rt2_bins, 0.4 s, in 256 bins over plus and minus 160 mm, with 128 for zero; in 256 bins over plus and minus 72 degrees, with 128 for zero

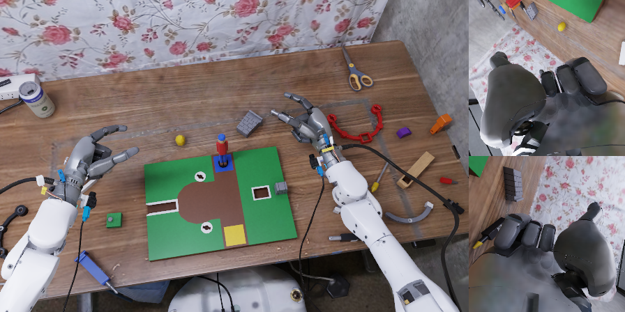R 662 -193 172, 41 91 3, -83 37 41, 95, tips -81 -112 223, -82 -231 223, -24 -140 128, -9 -151 127, 10 -155 115. L 584 215 242, 18 -92 -36, 85 33 -41, 82, tips -78 127 209, -82 227 208, -31 151 116, -11 156 108, 6 158 101. Camera 112 38 1037, 45 -8 -89, -17 -98 0

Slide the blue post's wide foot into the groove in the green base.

0 128 128 128 128 128 128 0 128 128 128 128 128 128 128 128 128 128 128 128 128 128 128 86 149 141 180 132 111 93 131 136 129 132 119 130 128 128 128 128 128 128 128 128 128
